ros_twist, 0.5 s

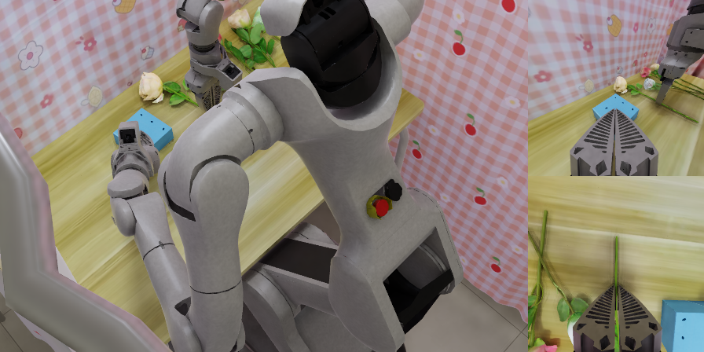R 434 -138 18, 0 1 -100, -14 99 1, 4. L 452 65 87, 67 -52 -53, -61 -79 0, 0. Base. Camera -426 523 1356, 39 -39 -84, -70 -71 0

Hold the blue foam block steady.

right_twist: {linear: {x: 0.009, y: 0.005, z: 0.052}, angular: {x: 0.02, y: -0.09, z: 0.08}}
right_gripper: {position: 0.000}
left_twist: {linear: {x: 0.000, y: -0.001, z: -0.003}, angular: {x: 0.00, y: 0.00, z: 0.00}}
left_gripper: {position: 0.000}
cmd_vel: {linear: {x: 0.000, y: 0.000}, angular: {z: 0.000}}
